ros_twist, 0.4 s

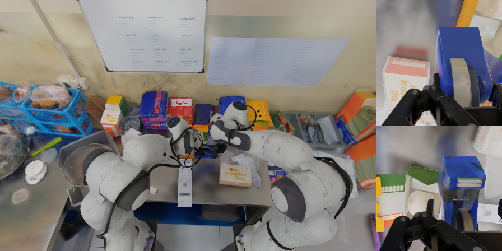R 443 -104 195, -4 21 -98, -99 -16 0, 86. L 431 -29 161, 7 -43 -90, 99 14 1, 58. Camera -141 23 1230, 57 3 -82, 4 -100 -1

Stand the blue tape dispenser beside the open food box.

right_twist: {linear: {x: 0.020, y: -0.111, z: 0.086}, angular: {x: 0.00, y: 0.00, z: -0.01}}
right_gripper: {position: 0.086}
left_twist: {linear: {x: 0.003, y: 0.026, z: -0.002}, angular: {x: -0.01, y: 0.00, z: 0.21}}
left_gripper: {position: 0.017}
